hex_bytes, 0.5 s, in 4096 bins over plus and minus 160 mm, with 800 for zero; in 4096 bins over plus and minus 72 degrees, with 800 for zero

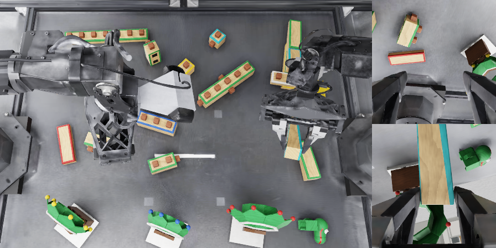R 226 670 154, 2 82 -58, 96 -19 -23, 31. L -124 557 152, -18 98 -8, 16 -5 -99, 56. Camera 806, 0 96 29, 100 0 0

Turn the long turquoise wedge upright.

77765C8237A66F6D75FFF800800800800800800000
